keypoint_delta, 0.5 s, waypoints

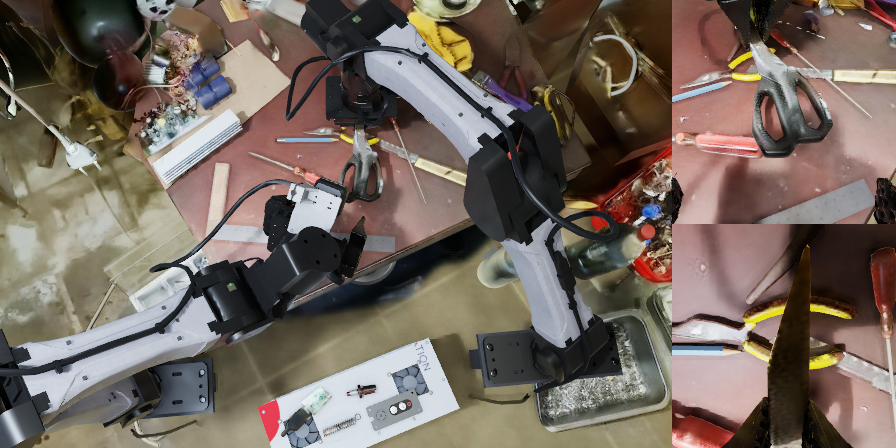R 37 828 378, 1 100 -1, 100 -1 1, 16. L -9 772 215, 38 59 71, 91 -7 -42, 93. Camera 898, 0 97 25, 100 0 0

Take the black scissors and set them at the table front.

R495486485517499513484499507 L500500500504500498496501502
